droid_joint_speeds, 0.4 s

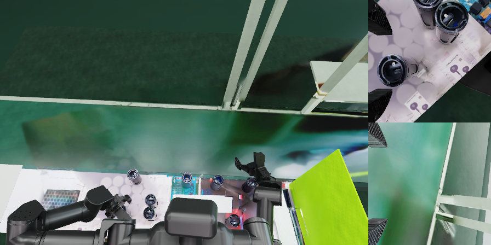R joints 11 -16 -16 -118 0 46 33, 477 -336 206, 79 22 -58, 29 -96 2, 105. L joints -8 105 -57 -141 -28 9 -44, 176 350 187, -1 -2 -100, -71 71 -1, 86. Camera -4 28 1489, 48 -1 -88, 1 -100 1

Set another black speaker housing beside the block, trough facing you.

[0.00, 0.00, 0.00, 0.00, 0.00, 0.00, 0.00, 0.00, 0.00, 0.00, -0.05, 0.02, -0.01, 0.10, 0.05, 0.18]
